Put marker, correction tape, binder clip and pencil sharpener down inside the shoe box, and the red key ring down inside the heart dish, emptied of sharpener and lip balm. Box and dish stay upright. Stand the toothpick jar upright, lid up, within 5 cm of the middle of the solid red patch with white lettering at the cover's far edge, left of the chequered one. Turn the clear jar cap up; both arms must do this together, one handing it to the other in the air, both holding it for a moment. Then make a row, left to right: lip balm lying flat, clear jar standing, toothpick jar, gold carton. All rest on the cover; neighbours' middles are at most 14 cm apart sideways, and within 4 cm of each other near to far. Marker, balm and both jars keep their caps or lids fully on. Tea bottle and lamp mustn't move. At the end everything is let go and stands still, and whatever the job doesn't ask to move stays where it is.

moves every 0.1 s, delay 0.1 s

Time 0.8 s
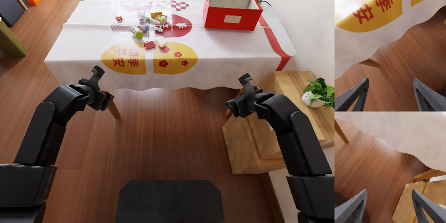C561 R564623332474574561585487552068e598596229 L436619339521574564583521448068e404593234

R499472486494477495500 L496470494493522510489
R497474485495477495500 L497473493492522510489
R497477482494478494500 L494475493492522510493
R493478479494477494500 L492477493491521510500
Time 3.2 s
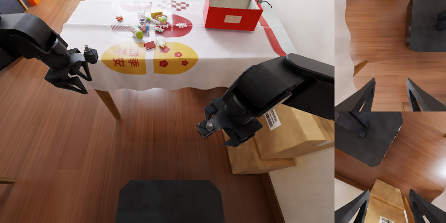C561 R530593285482598490450500586062e614550281 L435592324525597499500499400049e377540267

hold
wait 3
B505500500
B510501500
B515501500
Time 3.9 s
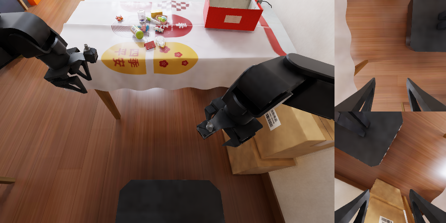C561 R530593285483598490449500586062e614550282 L435592324525597499500499400049e377540268

B518501500
B520502500
B520502500
B520502499
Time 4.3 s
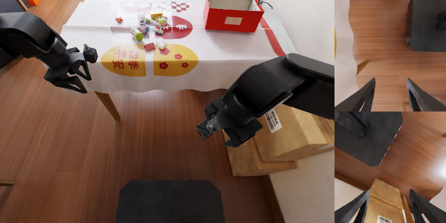C560 R535595287483598490449500586062e619552284 L439594326525597499501499400049e381542270

B520503500
B520503500
B520503500
B520503500
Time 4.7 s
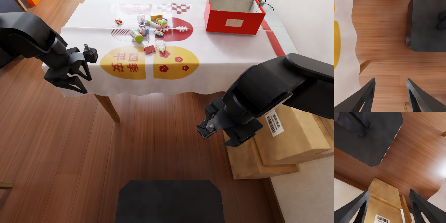C560 R533595287483598490449500586062e617552284 L437594325525597499501499400049e379542268

B520503500
B520502500
B520502500
B520502500
